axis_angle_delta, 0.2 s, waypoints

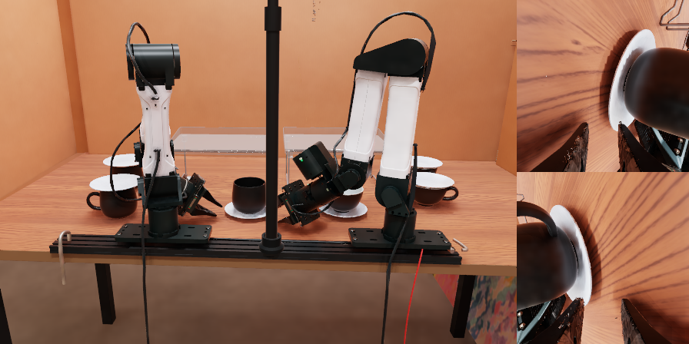R 145 0 28, 51 62 -60, -37 -47 -80, 27. L 165 165 30, 34 -73 -59, 27 -52 81, 26. Camera -806 8 443, 95 5 -31, 5 -100 0

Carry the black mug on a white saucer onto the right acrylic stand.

right position: 0.8 0.6 -1.3; rotation: -0.32 0.65 -0.69 0.8; gripper: 2.2
left position: 1.1 0.1 -1.2; rotation: 0.67 -0.71 0.22 0.6; gripper: 2.5
